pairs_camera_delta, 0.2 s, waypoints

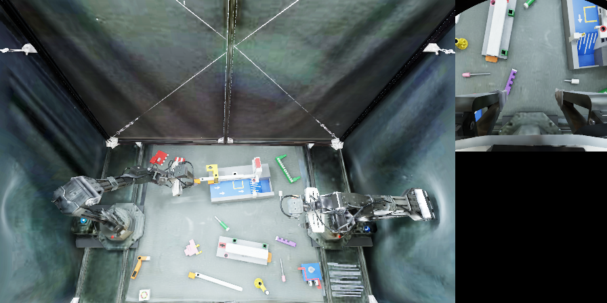R 270 239 966, -32 40 86, -1 -91 42, 62. L -149 136 1177, 80 18 57, -11 -89 43, 19. Camera 1219, 3 -43 -90

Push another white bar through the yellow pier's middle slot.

R: position x=+0 y=+0 z=+0 | L: position x=+9 y=+1 z=+3 rotation rx=+0.0 ry=-0.2 rz=+0.4 grip=-19
